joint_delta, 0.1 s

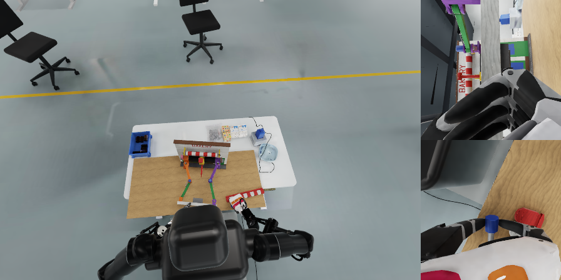R joints 1 -41 24 113 -136 4 -39, 227 -171 40, -6 14 -99, 87 49 2, 15, tips -24 126 187, -26 164 194, -32 130 140, -50 131 137, -69 135 136. L joints 19 27 -41 -116 -9 28 1, 231 90 133, 82 -56 11, 14 1 -99, 22, tips 25 126 189, 26 170 194, 33 132 138, 50 134 137, 68 137 134. Camera 8 -25 1314, 49 -1 -87, -2 -100 0

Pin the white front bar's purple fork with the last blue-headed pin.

R496486510530507514493485t500500500 L500500500500500500500478t500500500i500500500
